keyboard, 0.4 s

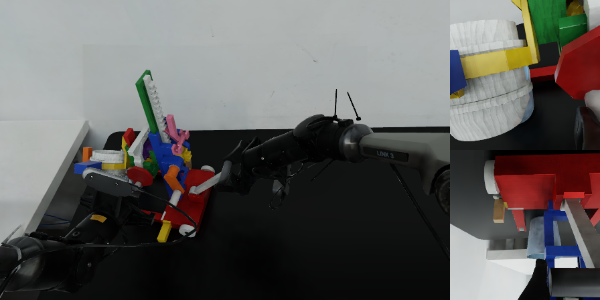R -20 488 381, -75 64 19, -25 0 -97, 68. L -218 492 342, 11 48 87, 95 21 -24, 12. Camera 635, -3 73 68, 100 4 0

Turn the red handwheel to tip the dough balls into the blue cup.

R> a3 r2 s1 x41 L> r7 w4 i1 e1 x4
